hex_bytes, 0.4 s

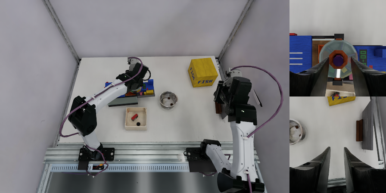R 353 677 415, 10 56 82, 99 0 -13, 23. L -73 781 569, -8 64 76, 99 -1 11, 38. Camera 966, -2 86 51, 100 2 0

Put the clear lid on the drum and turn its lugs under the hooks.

800800800800800800B9280D80B7F78008008008E9
